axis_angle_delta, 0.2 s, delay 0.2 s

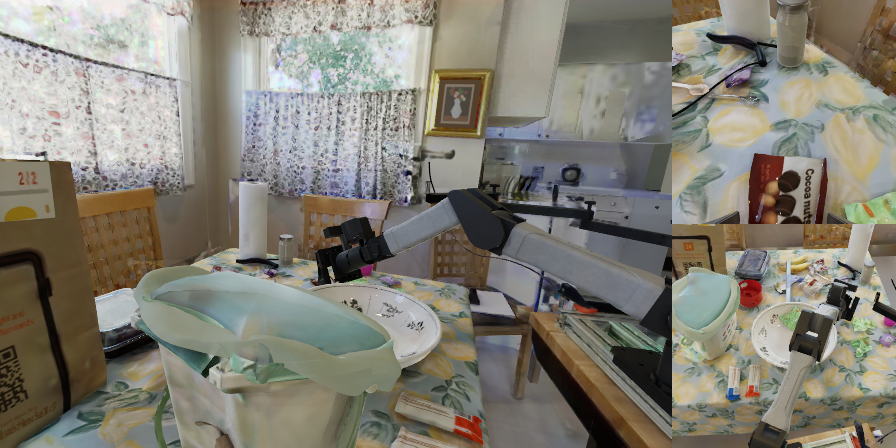R 559 -418 27, 63 -59 -51, -68 -73 1, 74. Camera 423 456 405, 14 -97 -22, -99 -16 5

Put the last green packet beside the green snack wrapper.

position: 0.3 -0.2 2.8; rotation: -0.42 -0.86 0.29 1.3
